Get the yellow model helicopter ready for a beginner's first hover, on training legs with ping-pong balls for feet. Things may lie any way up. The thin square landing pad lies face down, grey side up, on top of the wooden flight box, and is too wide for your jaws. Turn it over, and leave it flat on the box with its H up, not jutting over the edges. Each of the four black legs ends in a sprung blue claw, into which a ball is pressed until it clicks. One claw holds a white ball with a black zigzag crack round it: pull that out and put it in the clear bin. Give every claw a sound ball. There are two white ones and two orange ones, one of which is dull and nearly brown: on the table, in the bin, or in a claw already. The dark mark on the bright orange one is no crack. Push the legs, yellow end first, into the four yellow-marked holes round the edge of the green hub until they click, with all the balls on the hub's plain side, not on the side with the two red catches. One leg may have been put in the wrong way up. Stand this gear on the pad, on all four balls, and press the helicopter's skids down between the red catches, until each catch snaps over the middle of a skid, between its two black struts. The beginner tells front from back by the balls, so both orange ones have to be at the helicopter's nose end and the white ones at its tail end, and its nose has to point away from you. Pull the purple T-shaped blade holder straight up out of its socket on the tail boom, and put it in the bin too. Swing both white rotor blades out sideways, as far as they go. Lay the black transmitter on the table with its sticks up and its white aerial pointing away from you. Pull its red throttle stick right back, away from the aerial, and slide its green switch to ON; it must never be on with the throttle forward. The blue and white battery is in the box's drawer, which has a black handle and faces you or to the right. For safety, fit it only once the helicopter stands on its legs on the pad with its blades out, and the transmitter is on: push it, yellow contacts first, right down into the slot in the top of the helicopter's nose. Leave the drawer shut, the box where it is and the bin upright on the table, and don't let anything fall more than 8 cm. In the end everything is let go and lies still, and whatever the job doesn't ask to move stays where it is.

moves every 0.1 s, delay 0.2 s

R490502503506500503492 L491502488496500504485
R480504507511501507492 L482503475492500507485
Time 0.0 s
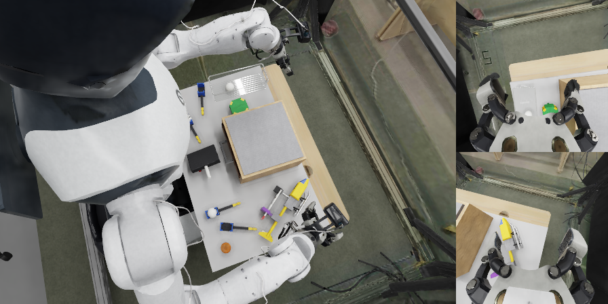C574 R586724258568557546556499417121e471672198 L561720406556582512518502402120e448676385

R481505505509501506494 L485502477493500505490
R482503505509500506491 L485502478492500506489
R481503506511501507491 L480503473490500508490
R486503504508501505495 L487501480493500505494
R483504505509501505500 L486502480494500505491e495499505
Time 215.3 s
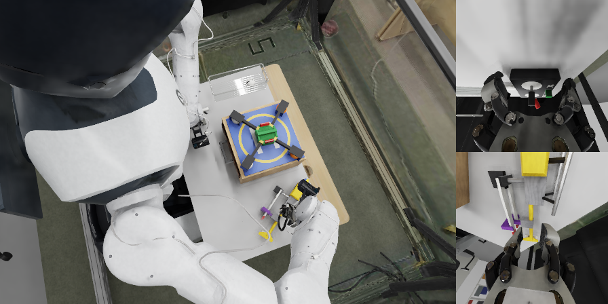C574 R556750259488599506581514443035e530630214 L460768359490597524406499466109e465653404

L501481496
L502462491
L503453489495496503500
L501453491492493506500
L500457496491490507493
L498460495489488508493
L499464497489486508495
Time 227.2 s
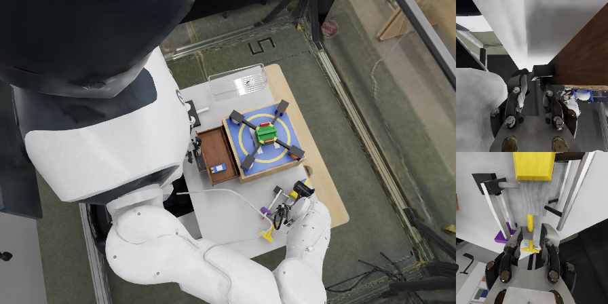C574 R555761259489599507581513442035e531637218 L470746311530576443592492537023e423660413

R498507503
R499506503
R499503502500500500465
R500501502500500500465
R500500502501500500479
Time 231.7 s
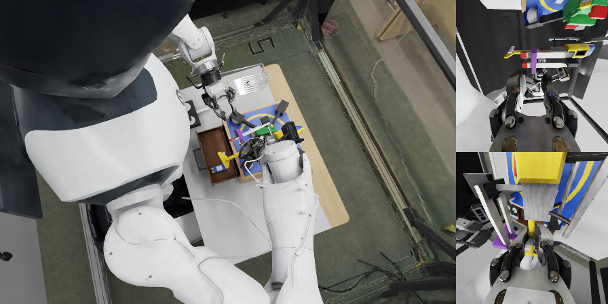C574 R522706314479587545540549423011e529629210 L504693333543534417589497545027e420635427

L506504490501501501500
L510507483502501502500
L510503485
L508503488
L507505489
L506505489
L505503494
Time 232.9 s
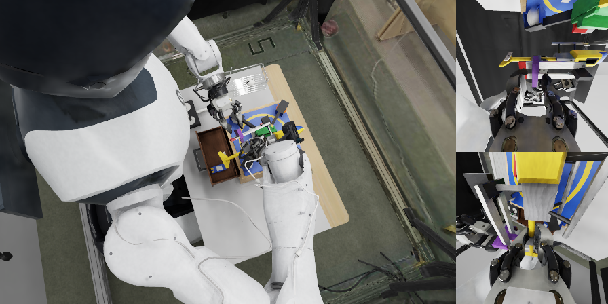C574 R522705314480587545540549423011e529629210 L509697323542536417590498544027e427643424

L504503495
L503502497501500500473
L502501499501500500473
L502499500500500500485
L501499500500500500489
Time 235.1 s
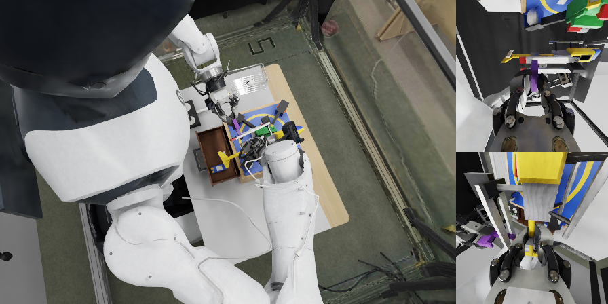C574 R522705314480587545540550423011e529629210 L507694329542536417590497544012e423638426

L496498506
L497498506
L498499504
L499500502
hold
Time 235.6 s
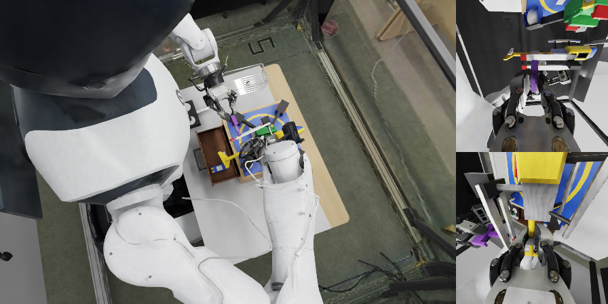C574 R522705314480587545540550423011e529629210 L506693331542537417590497544012e421635427

hold
L500508513507499499490
L502516526513498498490
L503514524512497498490
L503514524512497499490
L502517528515497498490
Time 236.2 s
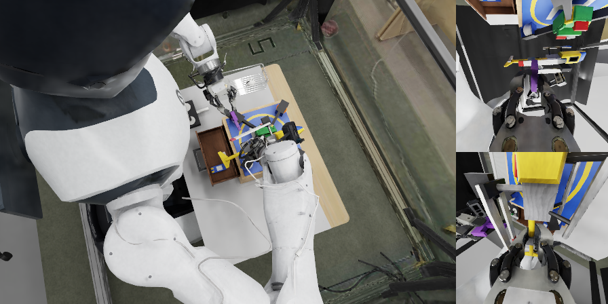C574 R522705314480587545540550423011e529629210 L506698339545546424588490546012e419632427

L503513525512497498490
L502513524512498499490
L502517529515497498490
L502514524512497498490
L500515523512498499490
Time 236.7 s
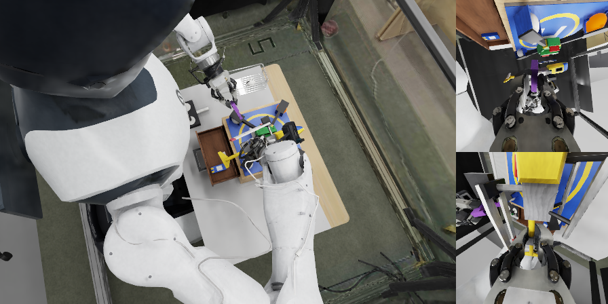C574 R522705314480587545540550423011e529629210 L508706352550562440585476546012e417629428

L501518528514497499490
L501515524512497500490
L501515525512497500490
L502518530514497498490
L501516526512497499490
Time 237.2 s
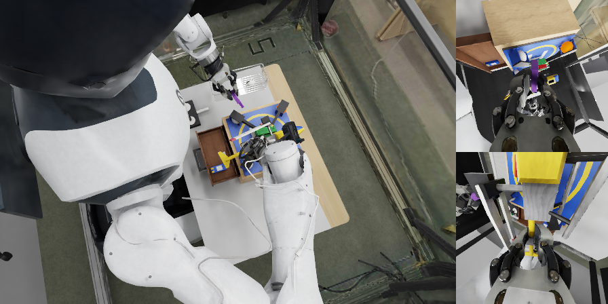C574 R522705314480587545540550423011e529629210 L509713364554572457583464543012e416627428

L499517525512497500490
L501519529515497499490
L500517523512497499490
L499516523511497499490
L500519528514497499490
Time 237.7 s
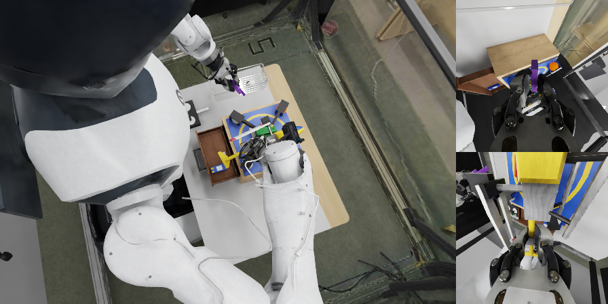C574 R522705314480587545540550423011e529629210 L510721379558578478579452538012e416628428

L500517524512497500490
L500517522511498500490
L500517524512498499490
L499517523511497499490
L498511512506498500490
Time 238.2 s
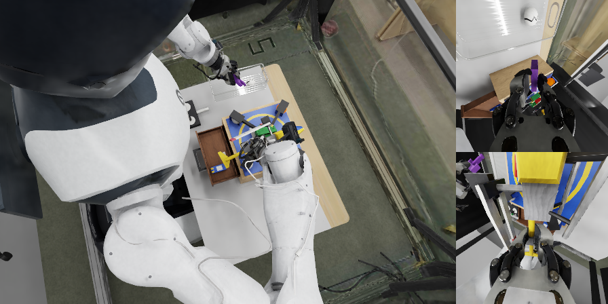C574 R522705314480587545540550423011e529629210 L511728392561579499576442529012e418631427

L499509510505499501490
L500509512507499500490
L499510511506499500490e499510497
L498509508504499500490e498509497
L499507508504498500490
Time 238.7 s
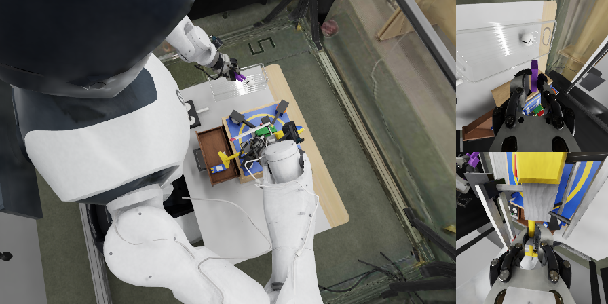C574 R522705314480587545540550423011e529629210 L512732398561578510575438524012e419634427

L500505507504499500490
L500505506503500499490
L499506507503499500490
L498507506503499501490
L499504503
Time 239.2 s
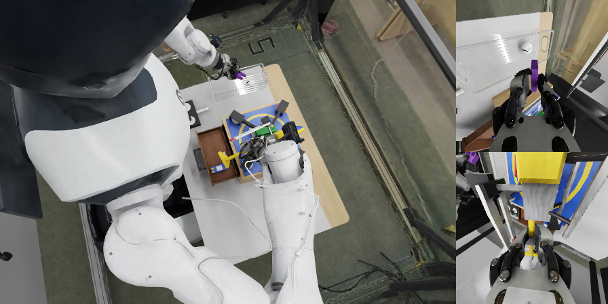C574 R522705314480587545540550423011e529629210 L512734402562577516574436521012e419637426

L498503501
L498502500
L498502500
L498502500
L498502500
L499502500
hold
L499513501
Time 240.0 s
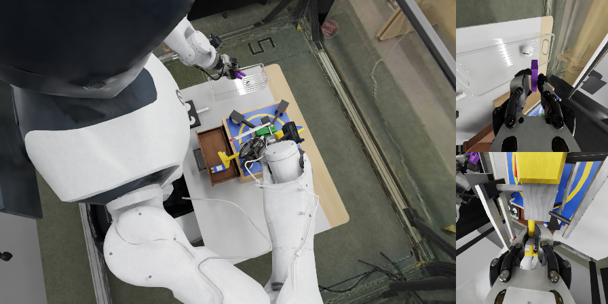C574 R522705314480587545540550423011e529629210 L512735403561577517574436521012e419638425

L499525501
L498532500
L499528500
L499519500
L499515500
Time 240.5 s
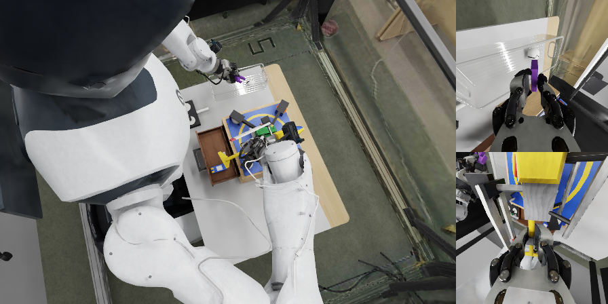C574 R522705314480587545540550423011e529629210 L512746403561577517574436520012e421643423

L500515500
L500514500
L500511500
L500509500
L500506499
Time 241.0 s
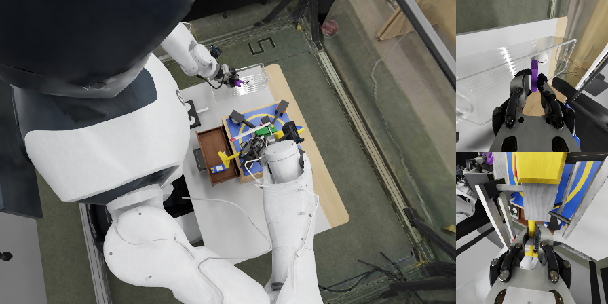C574 R522705314480587545540550423011e529629210 L511753404561577517574436521012e423647421

L500506499
L500506500
L499507500
L500506500
L500504499
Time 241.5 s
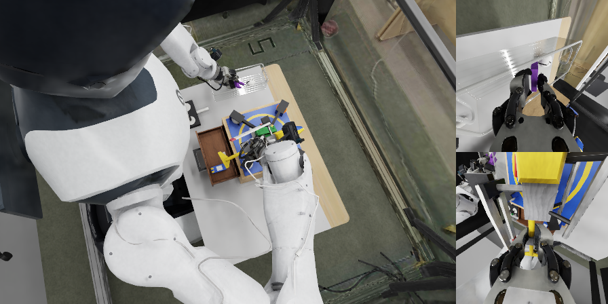C574 R522705314480587545540550423011e529629210 L511756404561577517574436521012e424649420

hold
hold
hold
L501500499500500499514
L500500500500500499512
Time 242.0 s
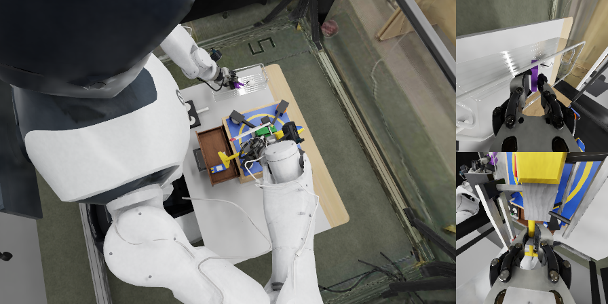C574 R522705314480587545540550423011e529629210 L511757404561577517574436521012e424650420

L499500500500500500509
hold
hold
hold
R502499503506500501490 L491488498
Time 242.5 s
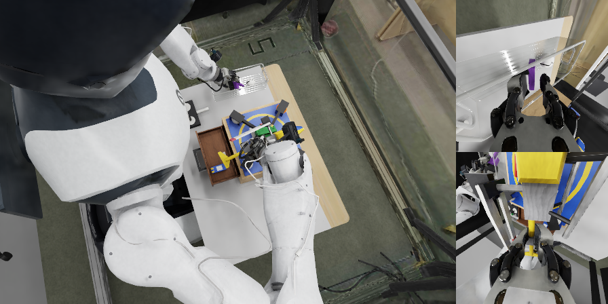C574 R522705314480587545540550423011e528629209 L511757403562577517574436520022e424649420

R505498505511500502490 L482477495
R508501503510501502490 L481477494
R509500504510501503490 L481476492
R509498506511500503490 L479473491
R509499505510501503490 L481476492
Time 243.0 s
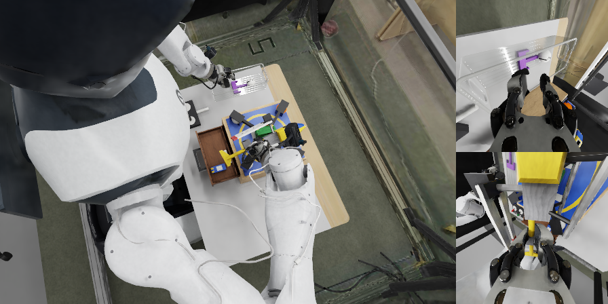C574 R523704316476578558539563433011e526631206 L504747402562577518574436521022e419643423

R509499505509501503490 L495477486496501501500
R510499506510501503490 L508475480493502502500
R510499507510501502490 L518470478492502501500
R507501503506501502490 L514479487495501500500
R507501504506500502490 L515481487495502500505
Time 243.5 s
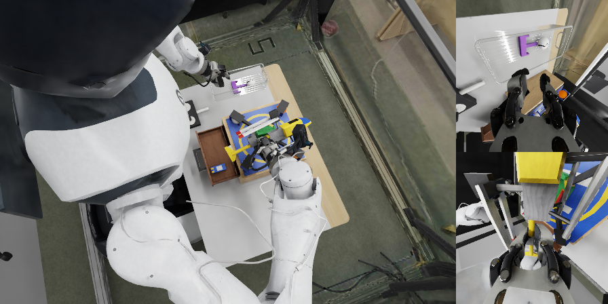C574 R528703320473564572536576446011e524634204 L502736394559580510577441524022e416635426

R508500506509500502490 L516479482493502502505
R509501507510500503490 L522472479492502501500
R506501505506500502490 L517479486495502500500
R506502505506501502490 L517479485495502500505
R506502507510500502490e498514504 L517477480492502502505
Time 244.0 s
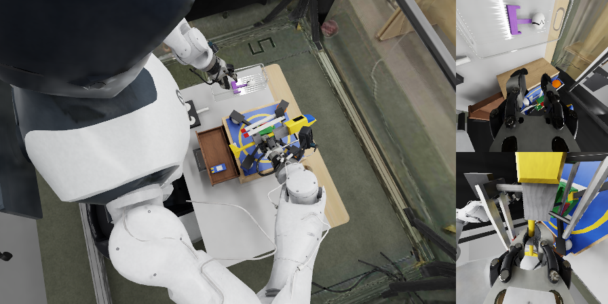C574 R531703322471553579533584456011e524637205 L508726386557582500579446528027e418633427

R508505506510500503490e498517506 L523472477491502500500
R505505504506500502490 L518480485495501499500
R505505505506501502490 L516480484495502500500
R506506506509500502490 L517477480492502502500
R507509506510500503490 L523472478492502501500e512509498
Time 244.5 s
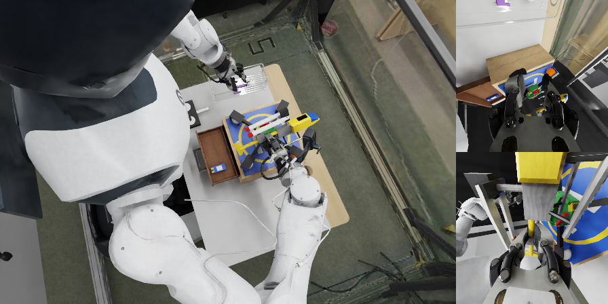C574 R534703324469539587531590470011e523642207 L515717377553584488582453532031e421634427

R505507504507500503490 L517480486495502500500e508508498
R502504502 L516481486494501500505
L516480481492501502505
L522473478492502501500
L516480487495502500500
